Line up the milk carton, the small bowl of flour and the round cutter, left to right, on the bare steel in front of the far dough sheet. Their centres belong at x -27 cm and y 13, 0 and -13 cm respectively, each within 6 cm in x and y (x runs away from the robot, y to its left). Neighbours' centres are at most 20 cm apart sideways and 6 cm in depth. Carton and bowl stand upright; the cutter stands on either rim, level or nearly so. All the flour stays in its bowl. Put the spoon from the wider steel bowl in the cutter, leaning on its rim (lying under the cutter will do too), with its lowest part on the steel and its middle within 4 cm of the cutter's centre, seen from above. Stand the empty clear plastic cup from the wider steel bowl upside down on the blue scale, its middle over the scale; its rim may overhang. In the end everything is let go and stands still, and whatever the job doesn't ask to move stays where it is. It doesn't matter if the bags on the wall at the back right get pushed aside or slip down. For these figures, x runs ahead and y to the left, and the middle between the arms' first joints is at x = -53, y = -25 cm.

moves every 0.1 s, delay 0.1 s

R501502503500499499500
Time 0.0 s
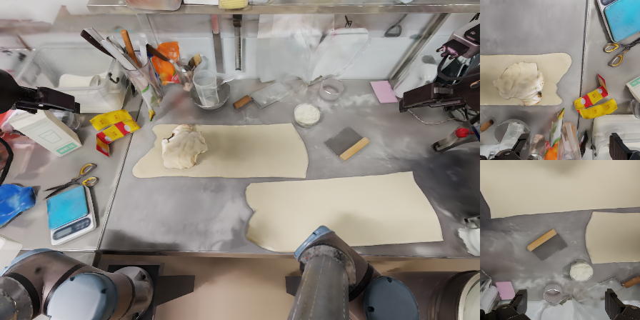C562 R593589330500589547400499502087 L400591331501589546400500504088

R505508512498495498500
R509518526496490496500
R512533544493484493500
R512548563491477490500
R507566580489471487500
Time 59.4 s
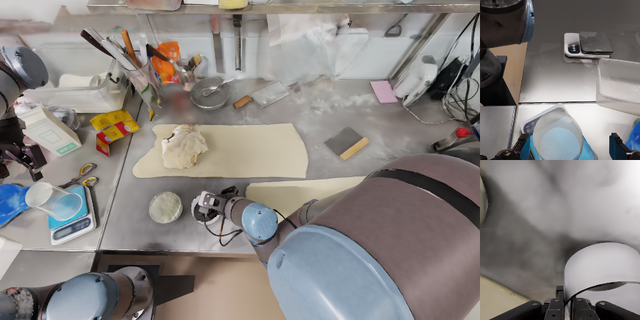C562 R474686312453577543432500427011 L347639308492581441400496508087

R504494496500500500512
R507488493
R512478487
R516470483
R514459477500499500509
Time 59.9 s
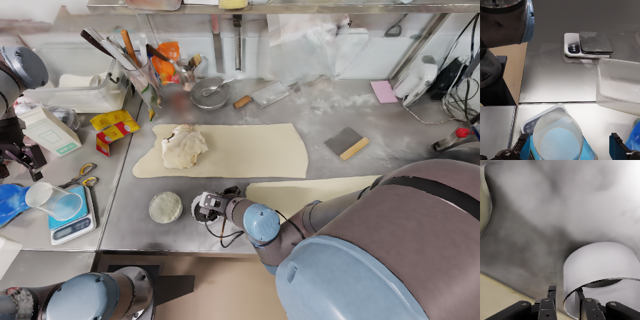C562 R476683310453577543432500427024 L347639308492581441400496508087

R512451472500499500509
R508453472500500500514
R505458474500500500514
R503470481500500500509
R502481488500500500505
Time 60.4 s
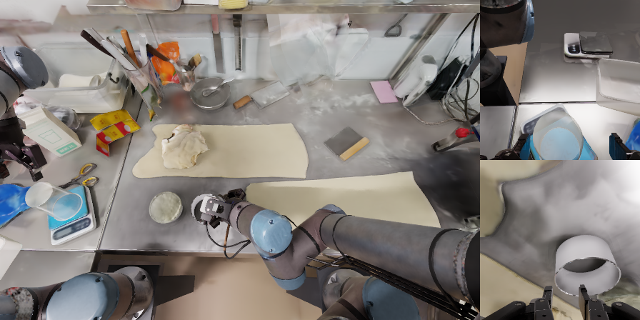C562 R479669302453577543432500426036 L347639308492581441400496508087

R501490493
R501495496
R500498498
R500499499
hold
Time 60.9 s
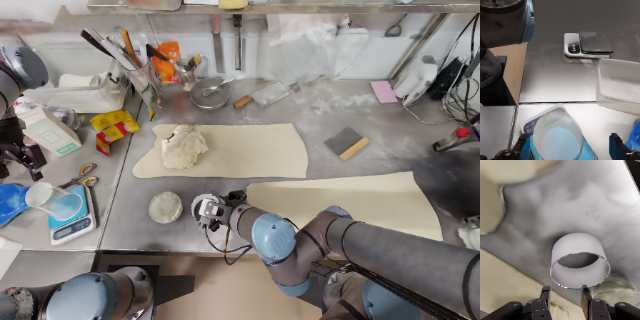C562 R479667301453577543432500426038 L347639308492581441400496508087

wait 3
R499500503
R496499512499504501500
R492498526497508502500
R487496544494514504500
R482495562491519505500
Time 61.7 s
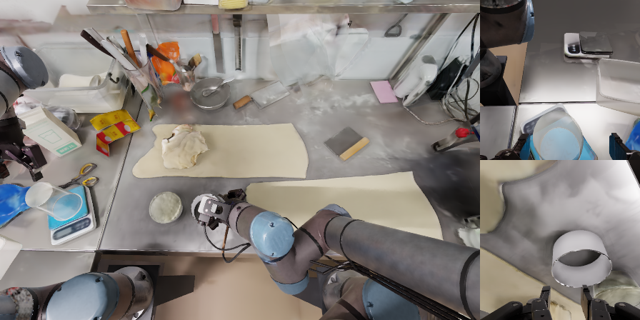C562 R478667304454577544430498429038 L347639308492581441400496508087

R479494580489525507500
R476493597487530508500
R476493611486535510500
R477494624485539511500
R480495634484542512500
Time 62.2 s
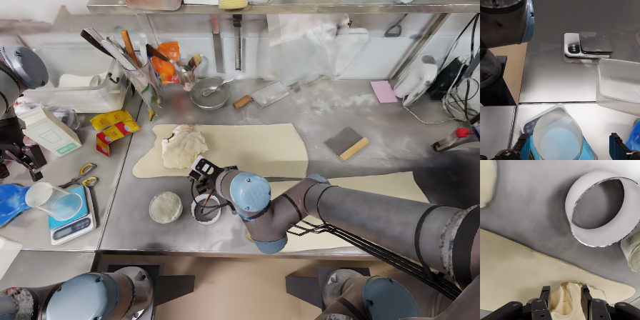C562 R471665331460579547413484454038 L347639308492581441400496508087

R486497606487533510500
R490498611487535511500
R495499617487538512500
R499501630486543513500
R501501604489535510500
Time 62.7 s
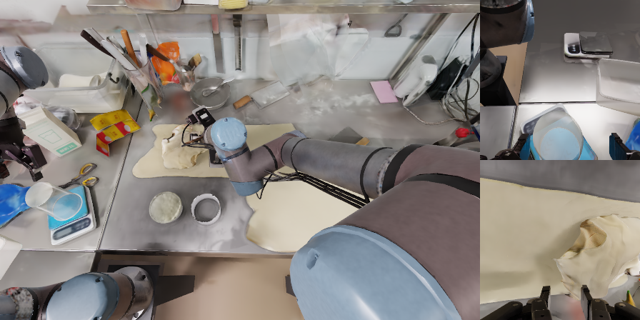C562 R468664367470582549405469494038 L347639308492581441400496508087

R506503609489537511500
R511505611490539512500
R517506620489543513500
R523508624489546514500
R528510622490547514500
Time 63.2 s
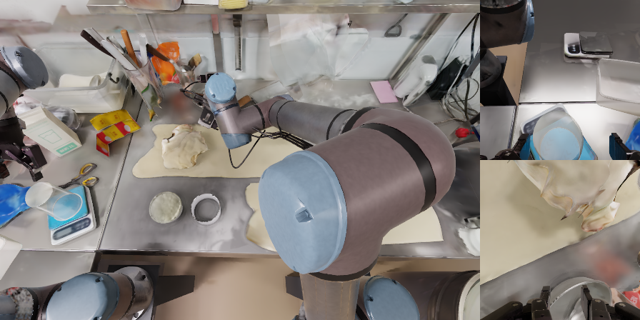C562 R471665401480584550416459536038 L347639308492581441400496508087

R532511615491545514500
R534512605492543513500
R535512593494539512500
R534511579495535511500
R531510565496530509500
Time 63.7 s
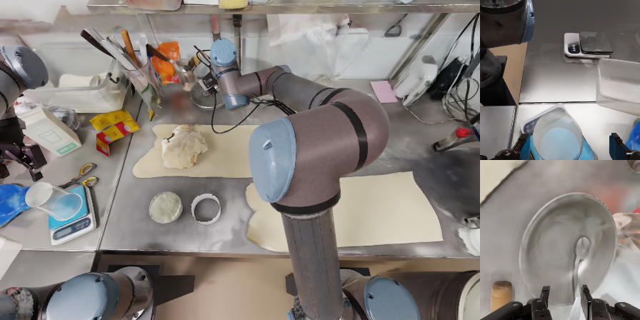C562 R480668433490587549447454571038 L347639308492581441400496508087

R526509551497524507500
R520507536498517505500
R513505523498511503500
R508503513499506502500
R504501507499503501500
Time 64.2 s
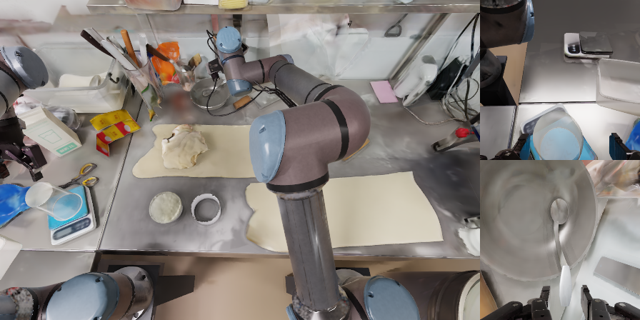C562 R487671446495587548466453582038 L347639308492581441400496508087

R502501504
R501501502
hold
hold
hold
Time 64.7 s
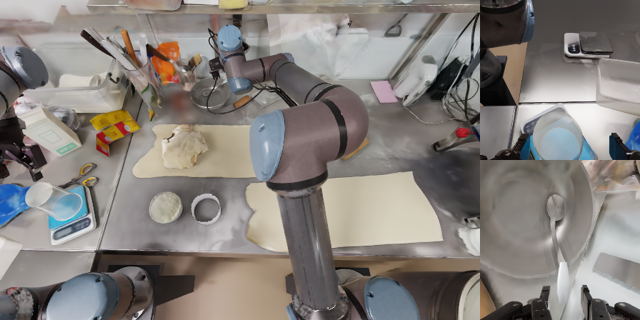C562 R487671447495588548467453582038 L347639308492581441400496508087

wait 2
R500504502
R501508504501500498500
R501512506
R501514507
R500514507
R499514507
R499512506
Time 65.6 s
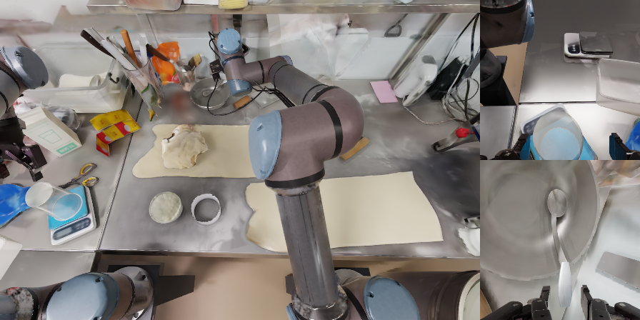C562 R488675448497587548467453582038 L347639308492581441400496508087

R499511506
R499507504
R499504503
R499502502500500500462
R500501501500500500462
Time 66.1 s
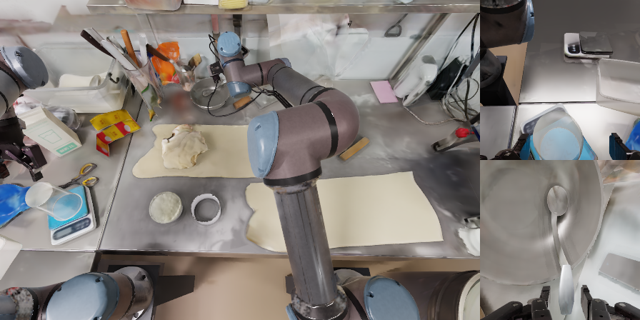C562 R487677450497587548467453582038 L347639308492581441400496508087

R500500500500500500462
hold
R500500500500500500471
R500500500500500500482
R500493498500500500482
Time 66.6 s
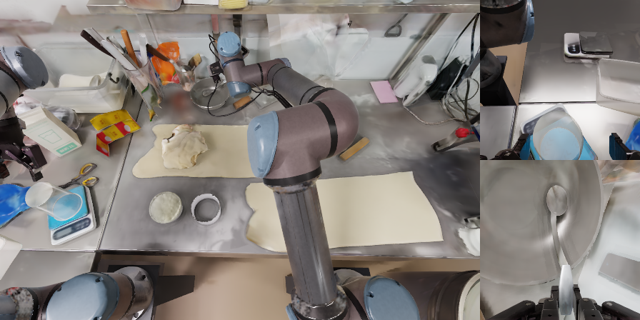C562 R487677450497587548467453582018 L347639308492581441400496508087

R500487496500500500482
R499476485
R498466474
R497462463
R496460455
R496465458
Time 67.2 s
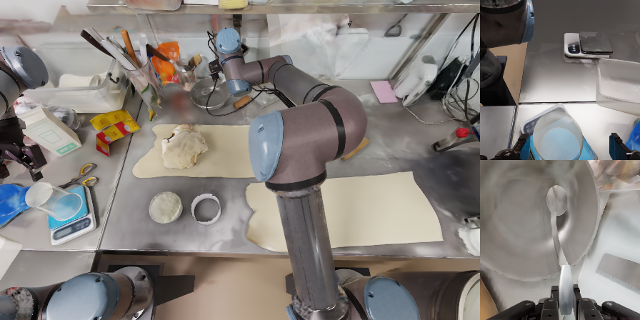C562 R487670443497588548467454582018 L347639308492581441400496508087

R496469463
R497478475
R498486484
R499491491
R499494496
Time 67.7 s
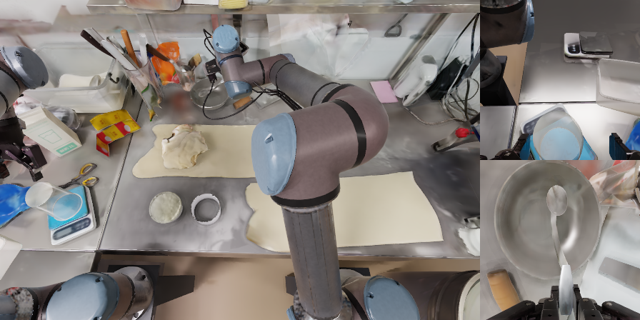C562 R486664435497588548467454582018 L347639308492581441400496508087

R500496498
R499496499
R500497499
R500498500
hold
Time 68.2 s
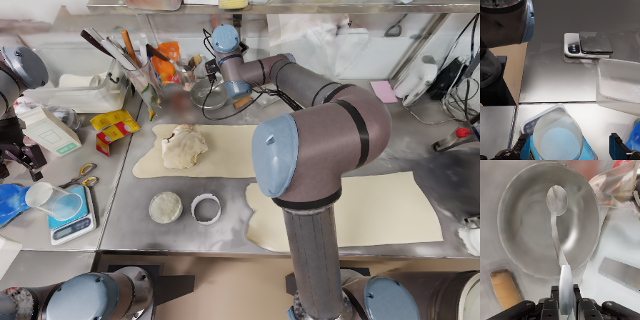C562 R486663434497587548467453582018 L347639308492581441400496508087

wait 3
R499495493
R499490486
R498486479
R498482475
R498486480
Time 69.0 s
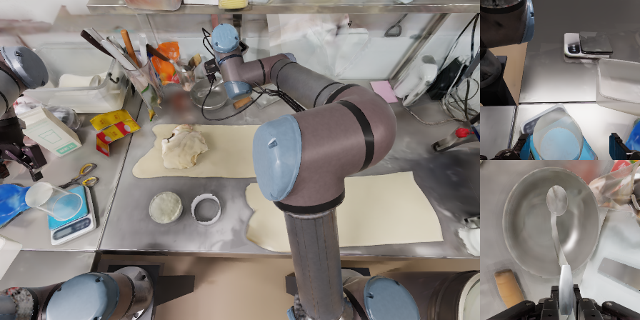C562 R486660431497587548467453582018 L347639308492581441400496508087

R499490486
R499495491
R500498495
R500499497
hold
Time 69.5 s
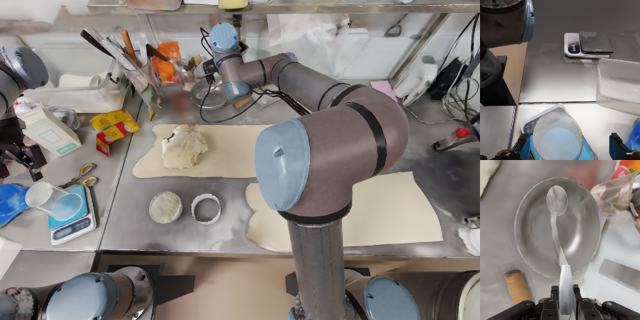C562 R486658427497587548467453582018 L347639308492581441400496508087

hold
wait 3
R503498495499498499490
R512492480498494497490
R526484456496487493490
R540478429493481490490
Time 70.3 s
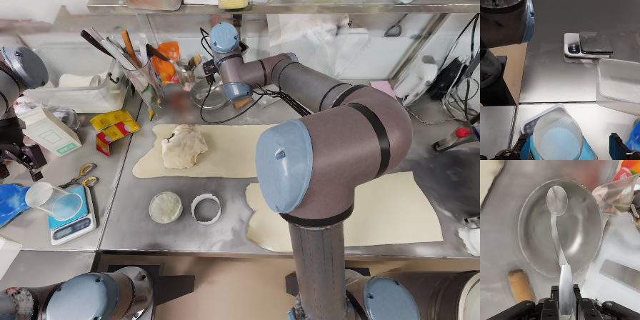C562 R487656424497588548464455581018 L347639308492581441400496508087

R552475404491475487490
R558477386490471486490
R546484407492477489490
R544489405492477490490
R539495413492479492490
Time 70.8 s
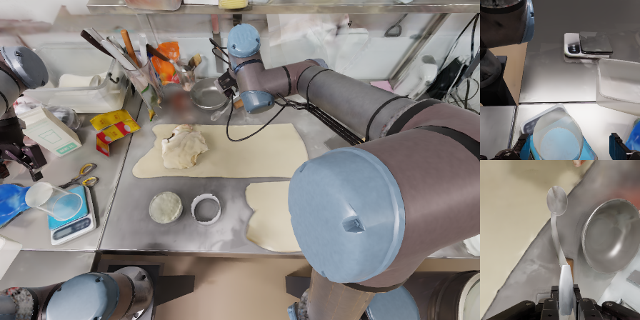C562 R501649397497592539439467572018 L347639308492581441400496508087

R532498426493482494490
R523500447495487496490
R514501467497492497490
R507501482498496499490
R504501491
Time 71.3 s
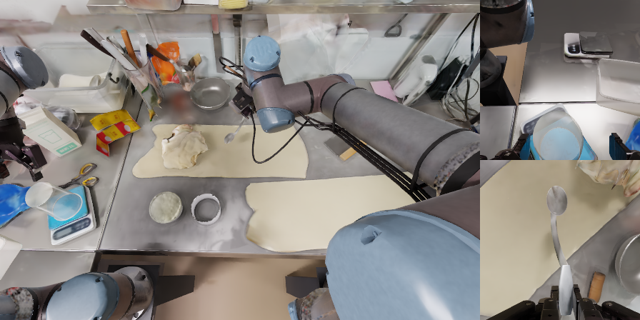C562 R509648379497594534428474564018 L347639308492581441400496508087

R502501495
R501501498
hold
hold
hold
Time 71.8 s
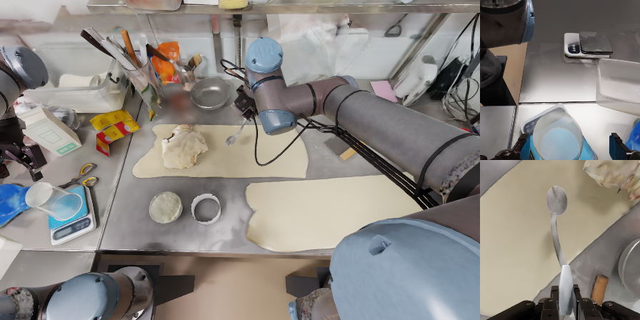C562 R509649378496594533427475564018 L347639308492581441400496508087

hold
R489503491499497499490
R463510466497490496490
R431519429493481492490
R406528391490471487490
R421524404491475489490
R420525387491472487490
R445518416494479490490
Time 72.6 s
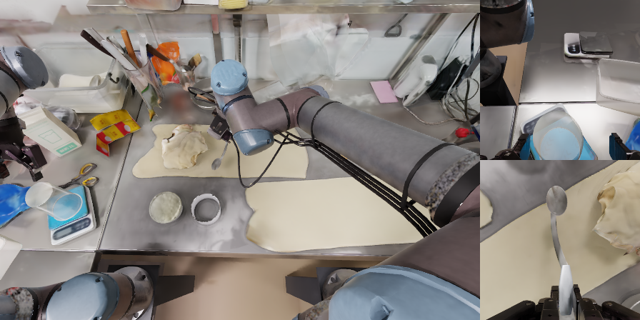C562 R487655355499597524413487548018 L347639308492581441400496508087

R448518410494478489490
R459514422495481491490
R471510442496486493490
R482506462498491495490
R490503479499495497490
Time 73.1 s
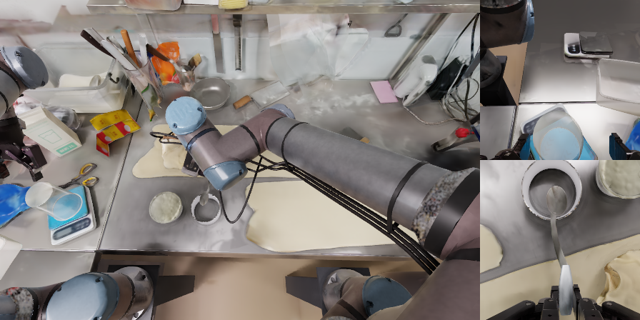C562 R474659332504598519405498530018 L347639308492581441400496508087

R495502489
R498501495
R499501497
hold
hold
